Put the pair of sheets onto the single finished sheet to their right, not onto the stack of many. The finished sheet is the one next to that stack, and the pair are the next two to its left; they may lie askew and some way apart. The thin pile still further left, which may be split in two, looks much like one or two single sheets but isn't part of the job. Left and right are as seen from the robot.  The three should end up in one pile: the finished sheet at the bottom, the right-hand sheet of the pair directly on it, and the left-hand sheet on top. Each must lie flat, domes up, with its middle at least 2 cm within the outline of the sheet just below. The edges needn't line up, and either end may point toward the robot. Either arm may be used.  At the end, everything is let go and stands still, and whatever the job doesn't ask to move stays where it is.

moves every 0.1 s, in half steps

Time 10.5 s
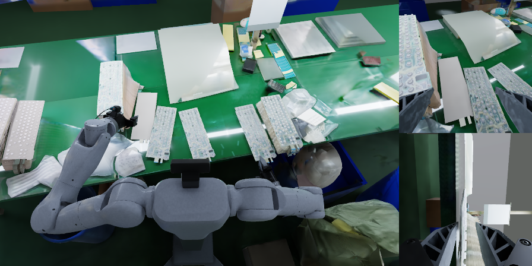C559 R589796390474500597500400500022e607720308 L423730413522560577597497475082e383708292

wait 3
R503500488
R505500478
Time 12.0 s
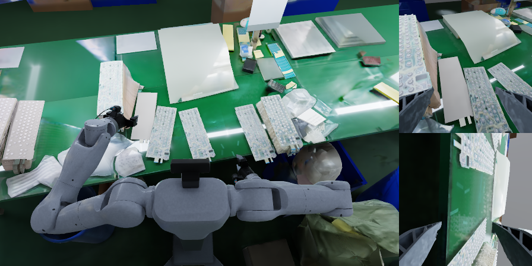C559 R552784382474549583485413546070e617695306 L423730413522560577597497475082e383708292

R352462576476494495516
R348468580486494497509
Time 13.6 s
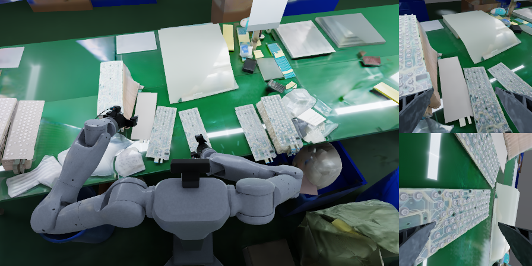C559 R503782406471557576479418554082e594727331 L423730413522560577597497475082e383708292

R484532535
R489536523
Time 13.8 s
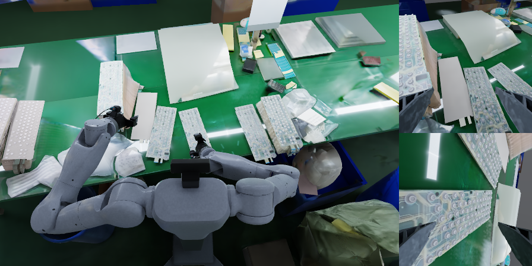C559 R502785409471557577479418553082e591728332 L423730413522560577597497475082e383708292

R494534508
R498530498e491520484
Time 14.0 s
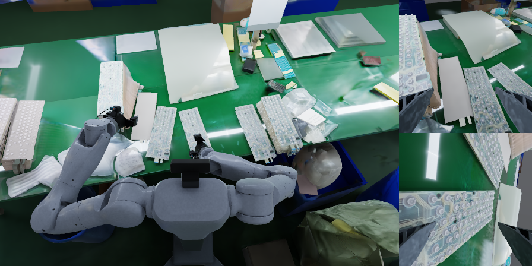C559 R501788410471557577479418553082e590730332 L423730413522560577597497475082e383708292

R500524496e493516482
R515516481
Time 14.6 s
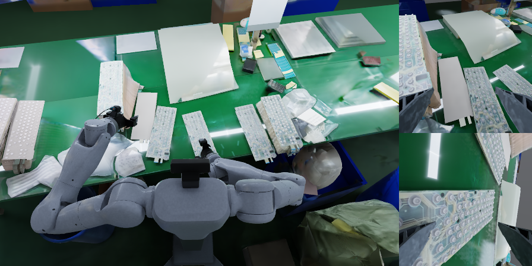C559 R510789402470555578480417552082e597728323 L423730413522560577597497475082e383708292

R563514441
R551512453494500498500
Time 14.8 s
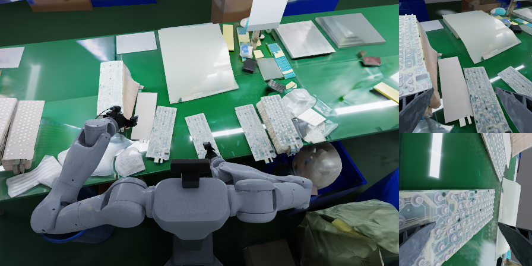C559 R515789398470555578480417552081e601725319 L423730413522560577597497475082e383708292

R538510466494500498500
R521492473
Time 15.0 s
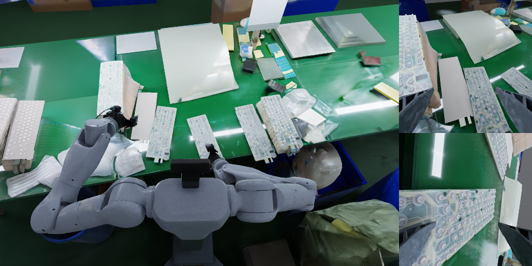C559 R517789395470557577480418553082e604722317 L423730413522560577597497475082e383708292

R511476477
R509472450508500502500
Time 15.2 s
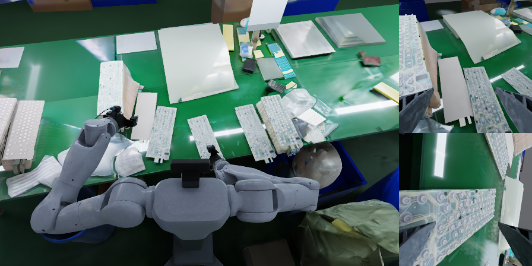C559 R518785392470555578480417552082e605720316 L423730413522560577597497475082e383708292

R512480425520502507500
R518508393526504509488e512500421
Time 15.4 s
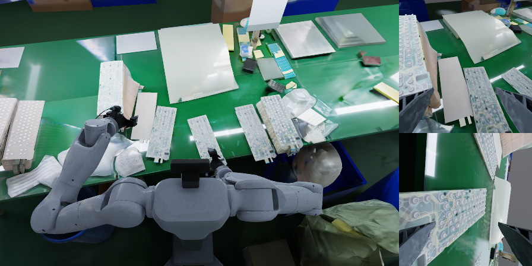C559 R519782385469545583484411543080e607719310 L423730413522560577597497475082e383708292

R520516383533504512488
R520538393533506514483
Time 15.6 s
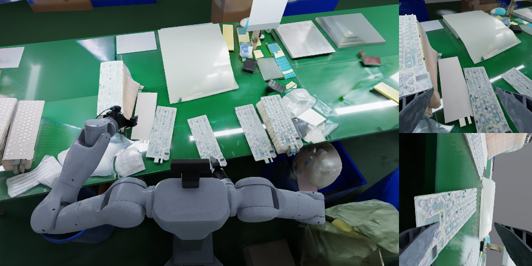C559 R521783375468531590489405529069e606721302 L423730413522560577597497475082e383708292

R515548413533506514489
R509564446535506514486
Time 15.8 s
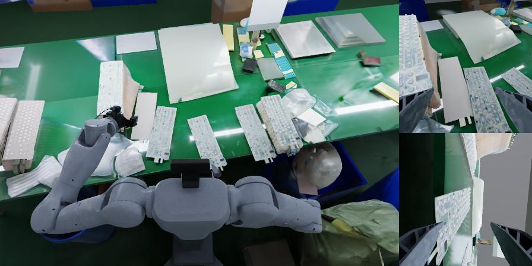C559 R522785369469520593493402518062e604725297 L423730413522560577597497475082e383708292

R504578468533506512491
R501566486522506507493
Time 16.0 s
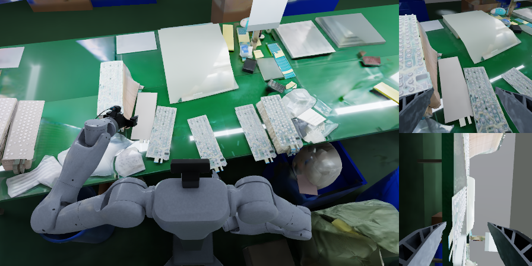C559 R523794366470504595499400504054e596733292 L423730413522560577597497475082e383708292

R496544494512504505500
R498518500506502502500
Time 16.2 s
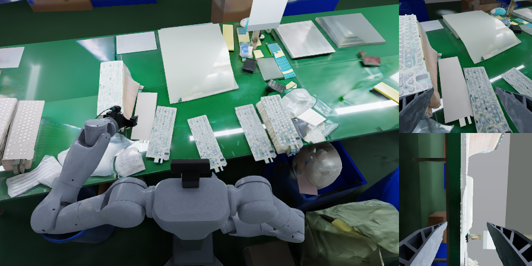C559 R523797365471500596500400500052e592737291 L423730413522560577597497475082e383708292

R500508500
hold
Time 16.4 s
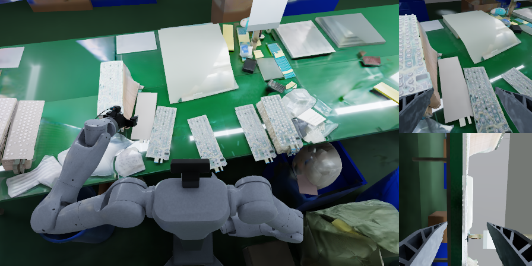C559 R523798365471500596500400500052e591737291 L423730413522560577597497475082e383708292

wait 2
R497500510
R493500522
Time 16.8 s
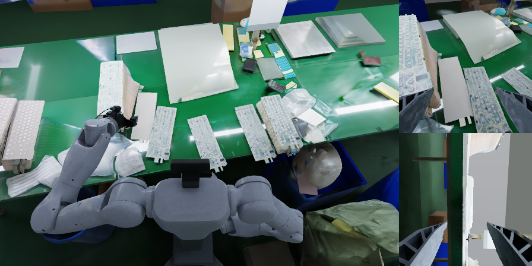C559 R523798366471500596500400500052e591738291 L423730413522560577597497475082e383708292

R488498545500500500482
R483496561502500500482
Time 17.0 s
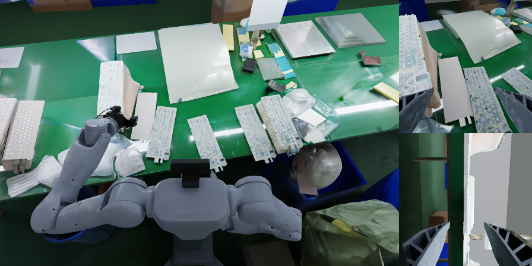C559 R522798369471501596500400501044e591738293 L423730413522560577597497475082e383708292

R485494553502500500475
R488494537502500500483
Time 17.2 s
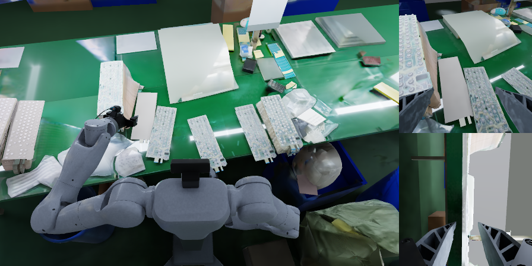C559 R520798375471501596500400501025e589739295 L423730413522560577597497475082e383708292

R493496518502500500472
R498496508502500500480
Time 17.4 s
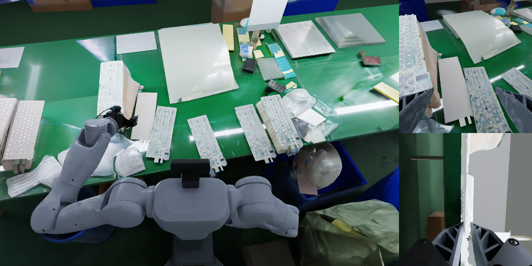C559 R520798377471500596500400500006e589740296 L423730413522560577597497475082e383708292

R500498502500500500493
R500496502
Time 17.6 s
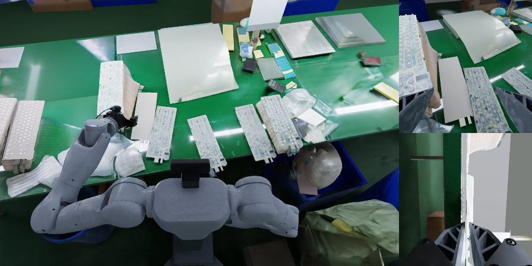C559 R520798377471500596500400500005e589740296 L423730413522560577597497475082e383708292

R500484502
R500472502
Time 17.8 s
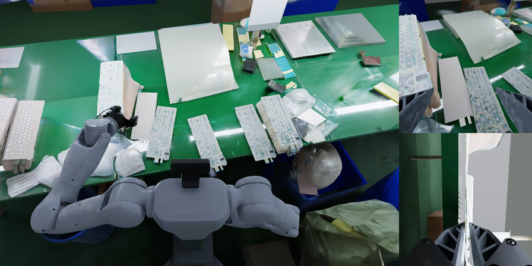C559 R520796377472500596500400500005e590739296 L423730413522560577597497475082e383708292

R500466500
R500466498
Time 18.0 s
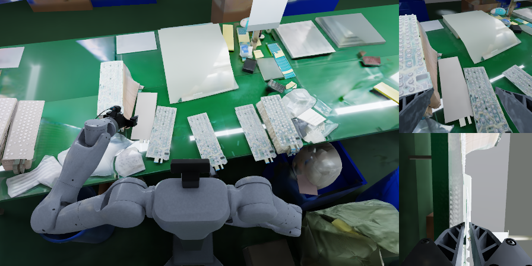C559 R520792377472500596500400500005e591738296 L423730413522560577597497475082e383708292

R500480498
R500494498
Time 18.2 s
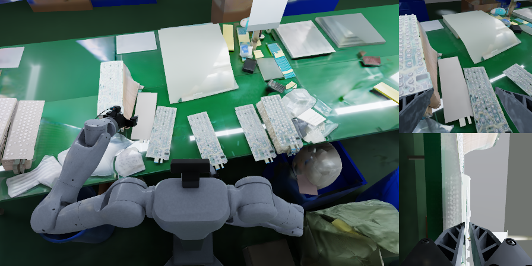C559 R520790377472500596500400500005e593737296 L423730413522560577597497475082e383708292

hold
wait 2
R510500499
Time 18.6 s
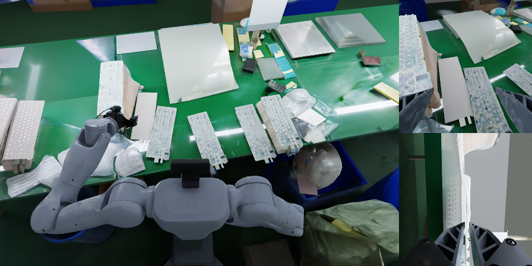C559 R520791377471500596500400500005e593737296 L423730413522560577597497475082e383708292

R520498499
R554496499
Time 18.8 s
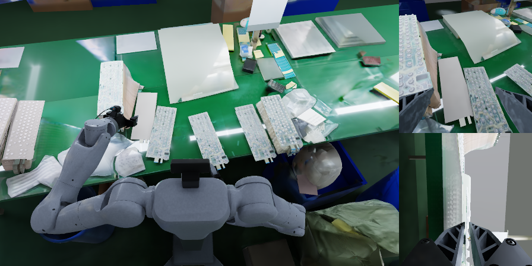C559 R523790377471500596500400500005e595735296 L423730413522560577597497475082e383708292

R584494500
R616498502500504498497
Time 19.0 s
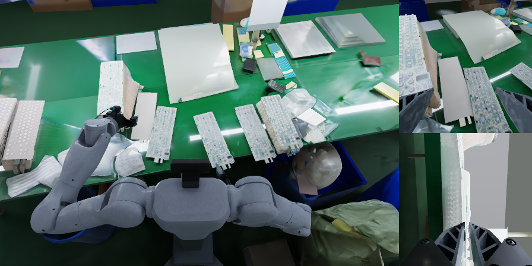C559 R532790377472500596501400500005e599731296 L423730413522560577597497475082e383708292

R630500503
R636502503500504498497
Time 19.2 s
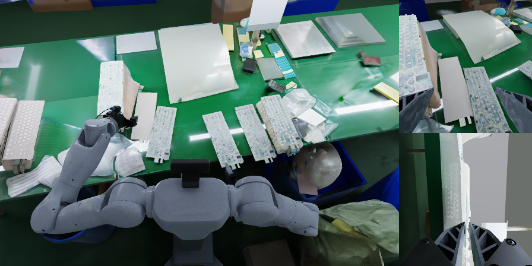C559 R545790378473499596502400500005e603726295 L423730413522560577597497475082e383708292

R636502503
R634500505500504496497
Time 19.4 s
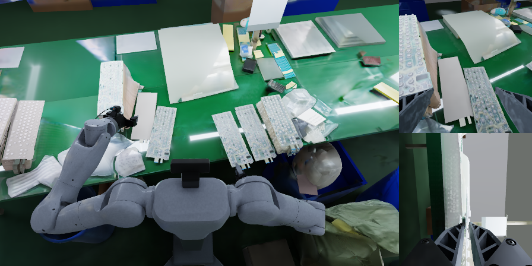C559 R558790378474499597502400500005e607721295 L423730413522560577597497475082e383708292

R636502509500504496497
R629500517
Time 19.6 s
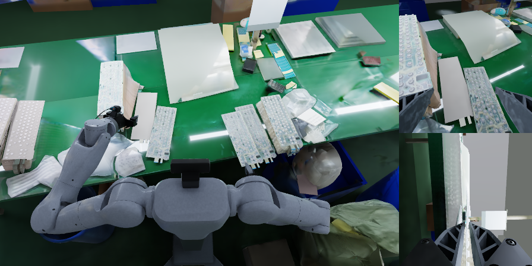C559 R571790379475500597502400500005e609717296 L423730413522560577597497475082e383708292

R625500520500504496497e515474517
R597504521
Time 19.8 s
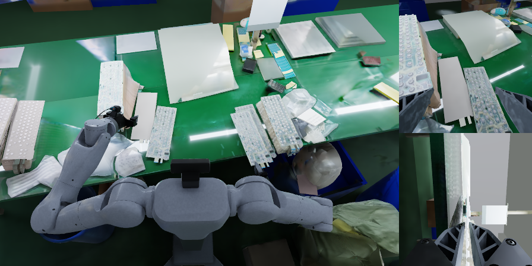C559 R583790381477500597501400500005e610715297 L423730413522560577597497475082e383708292

R571510518
R540518510
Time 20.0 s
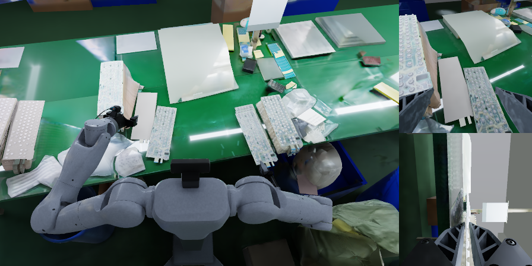C559 R589792382477500597500400500005e610716298 L423730413522560577597497475082e383708292

R514522505
R500516502
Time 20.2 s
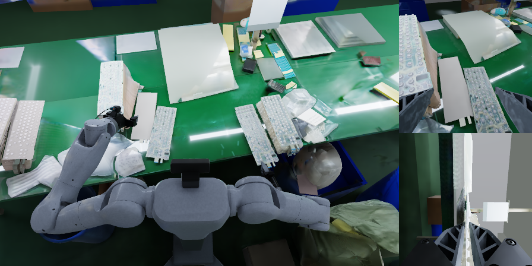C559 R590794382477500597500400500005e609718298 L423730413522560577597497475082e383708292

R498510502
R498504502500500500519
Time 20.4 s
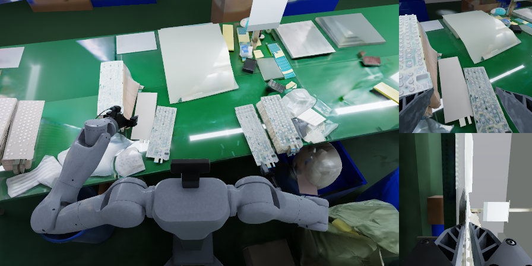C559 R590795382477500597500400500007e608719298 L423730413522560577597497475082e383708292

R498502502500500500519
R498500502500500500514
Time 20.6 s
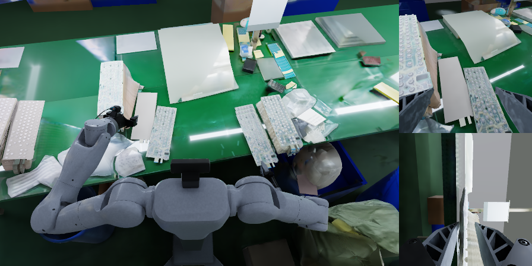C559 R590795382477500597500400500021e608719298 L423730413522560577597497475082e383708292

hold
hold
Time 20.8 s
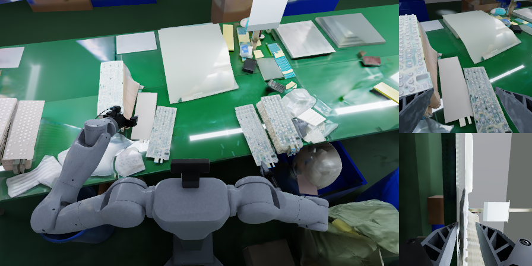C559 R590795382477500597500400500022e608719298 L423730413522560577597497475082e383708292

hold
R502500494
R503500486
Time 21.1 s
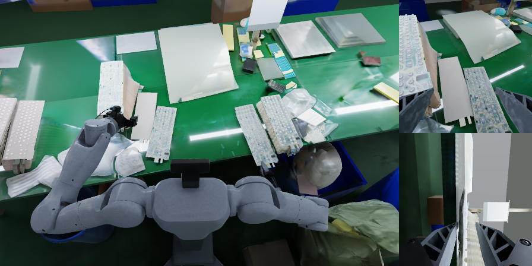C559 R590795382477500597500400500022e608719298 L423730413522560577597497475082e383708292

R508500464498500500515
R515498445496500500515
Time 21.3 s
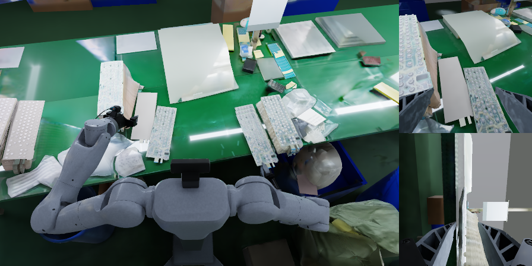C559 R591794378477500597500400500032e609717297 L423730413522560577597497475082e383708292

R517496435490500497521
R517494435486500495514
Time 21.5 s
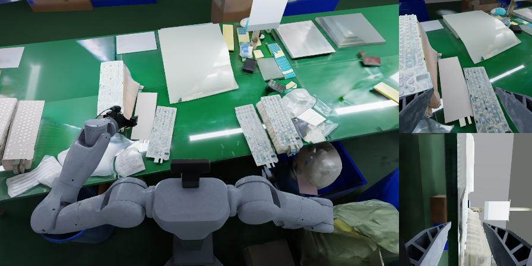C559 R592794372477504597500400504045e611714296 L423730413522560577597497475082e383708292

R512494453488500497511
R508496470492500498505
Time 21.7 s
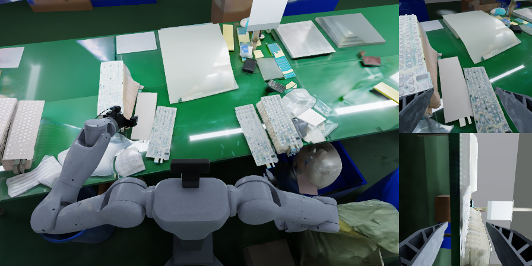C559 R593793368477507597499400507051e612710295 L423730413522560577597497475082e383708292

R505496486
R502498494
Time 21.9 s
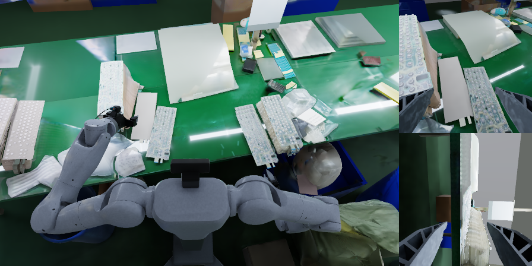C559 R594793367477508597498400508052e613709295 L423730413522560577597497475082e383708292

hold
hold
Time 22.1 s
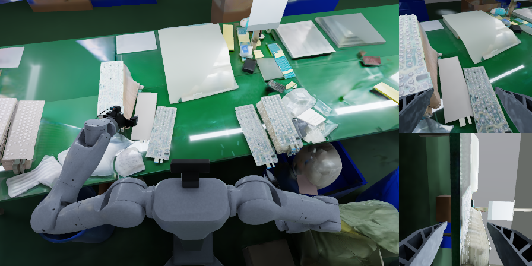C559 R594793367477508597498400508052e613709295 L423730413522560577597497475082e383708292

hold
hold
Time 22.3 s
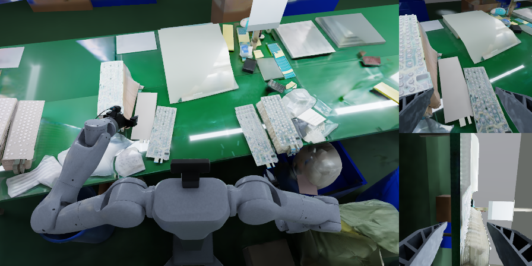C559 R594793367477509597498400508052e613709295 L423730413522560577597497475082e383708292

hold
hold
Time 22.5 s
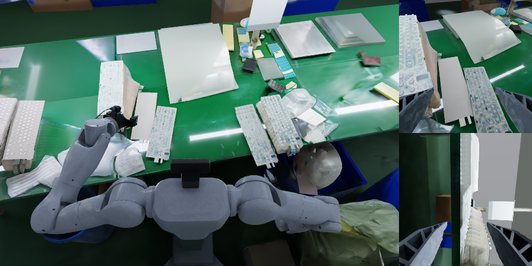C559 R594793367477509597498400508052e613709295 L423730413522560577597497475082e383708292

hold
hold
